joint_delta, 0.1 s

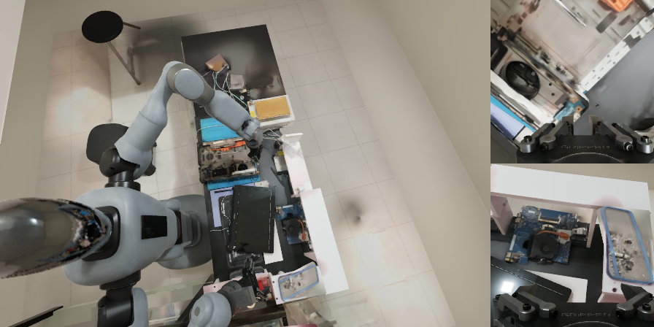R joints -105 -21 76 136 148 -28 56, 428 -217 305, 58 9 -81, 16 -99 1, 102. L joints 128 51 -41 -90 82 -19 -20, 503 300 58, 13 -19 -97, 75 66 -3, 19. Camera 383 -48 1165, 4 29 -96, 99 -16 0

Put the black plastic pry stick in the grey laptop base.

L531524484553536534454501
